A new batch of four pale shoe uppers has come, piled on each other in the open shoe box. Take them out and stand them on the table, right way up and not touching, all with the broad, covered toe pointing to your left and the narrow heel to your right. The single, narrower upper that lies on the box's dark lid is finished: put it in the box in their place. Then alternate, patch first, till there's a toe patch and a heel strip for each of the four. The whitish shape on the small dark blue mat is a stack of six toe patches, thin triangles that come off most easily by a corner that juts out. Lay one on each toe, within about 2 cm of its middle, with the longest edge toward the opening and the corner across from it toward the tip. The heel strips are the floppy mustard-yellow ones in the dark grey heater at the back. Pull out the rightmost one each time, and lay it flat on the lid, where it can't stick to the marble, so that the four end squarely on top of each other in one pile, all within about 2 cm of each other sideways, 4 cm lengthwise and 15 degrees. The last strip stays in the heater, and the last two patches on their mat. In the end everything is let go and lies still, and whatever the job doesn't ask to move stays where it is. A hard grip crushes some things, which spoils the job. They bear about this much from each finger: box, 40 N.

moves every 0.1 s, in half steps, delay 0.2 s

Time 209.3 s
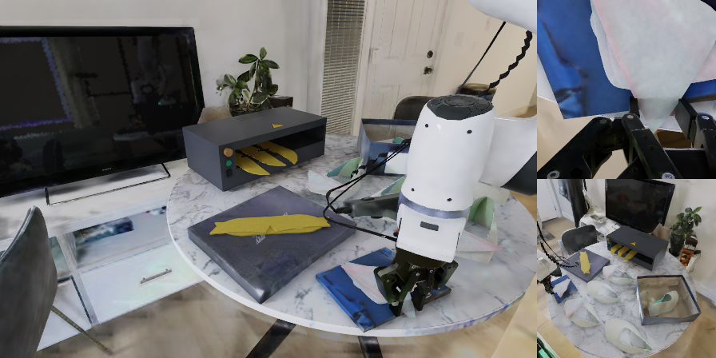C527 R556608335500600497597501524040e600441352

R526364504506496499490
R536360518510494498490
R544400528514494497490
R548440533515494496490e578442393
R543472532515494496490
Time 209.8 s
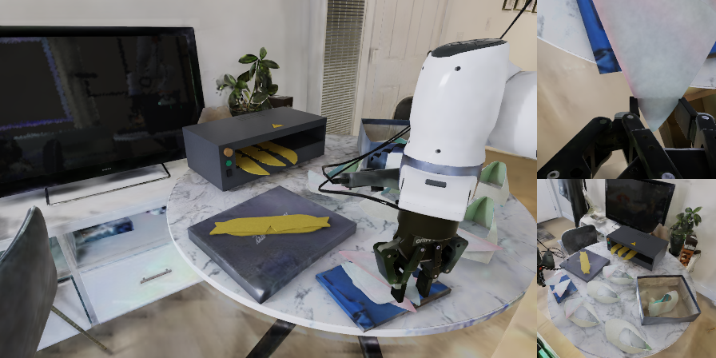C527 R553590330498600493597503523040e612432346

R534490528512496497490
R522496521507496496490
R513496517
R508496514
R505496511
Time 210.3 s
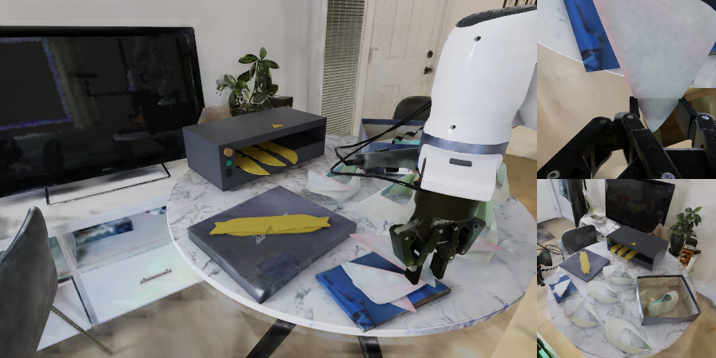C527 R558586333500600498597501525040e619426336

R504498507
R501498504
hold
hold
hold
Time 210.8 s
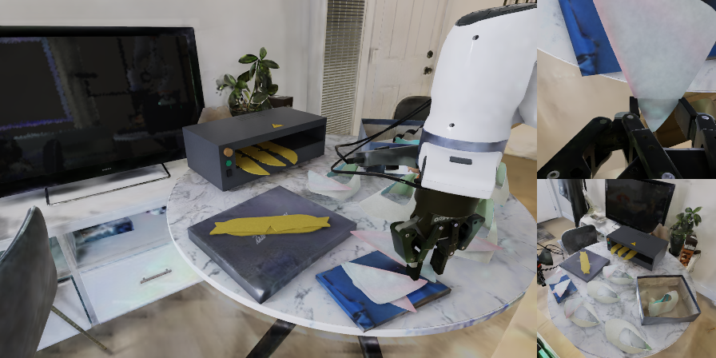C527 R559586335501600500597499526040e620426335

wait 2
R512500515498516500490
R525500535498530500490
R539500554500544500490
R547498569502550501490
R550498572503554503490
